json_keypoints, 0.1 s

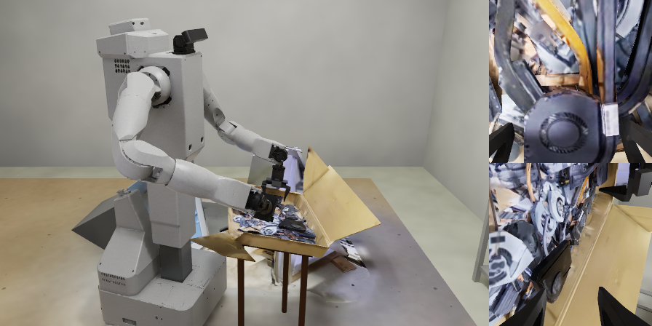R 537 -164 150, 6 83 -55, 12 54 83, 44. L 455 161 49, -6 -22 -97, -97 -22 11, 89. Camera 961 -1655 914, -32 88 -34, 94 34 0
{"right": {"points": [528.8, -263.9, 215.7, 532.7, -181.2, 123.2, 540.5, -146.8, 176.2]}, "left": {"points": [461.8, 187.7, 165.3, 402.4, 148.5, 54.4, 507.9, 172.9, 42.8]}}

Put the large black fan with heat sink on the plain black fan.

{"right": {"points": [517.3, -285.1, 248.8, 521.6, -207.5, 152.1, 533.5, -170.9, 202.9]}, "left": {"points": [457.8, 186.0, 162.0, 397.3, 146.5, 51.6, 503.9, 170.8, 39.3]}}
